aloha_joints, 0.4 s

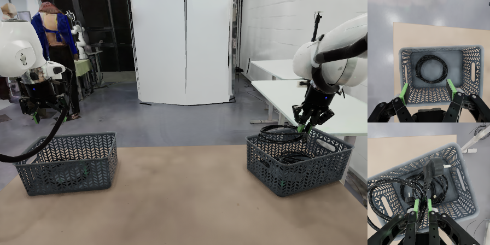R joints -7 11 -2 -104 12 127 -11, 657 -497 181, 24 11 -96, -5 -99 -13, 16. L joints 4 11 -7 -94 6 120 -12, 687 395 224, 23 4 -97, 14 -99 0, 80. Camera -131 -74 535, 93 0 -37, -1 -100 -3
[0.075, 0.199, -0.122, -1.648, 0.109, 2.099, -0.215, 1.00, -0.130, 0.184, -0.041, -1.824, 0.209, 2.208, -0.194, 0.19]

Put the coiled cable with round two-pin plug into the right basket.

[0.075, 0.199, -0.122, -1.648, 0.109, 2.099, -0.215, 1.00, -0.144, 0.237, -0.044, -1.890, 0.245, 2.322, -0.255, 0.00]
